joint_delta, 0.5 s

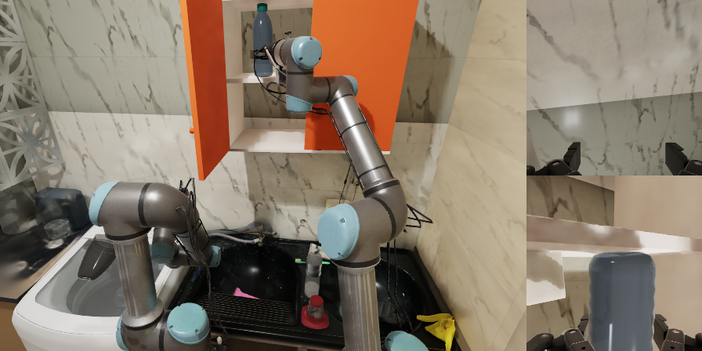R joints 122 -72 27 -134 -92 -1, 505 158 981, 86 50 -2, -50 86 -2, 66. L joints 95 -84 143 -268 -81 2, 406 527 507, 84 24 48, -25 97 -5, 88. Camera -545 1 996, 90 14 -41, 15 -99 0

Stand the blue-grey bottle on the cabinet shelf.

R495518474507505499460
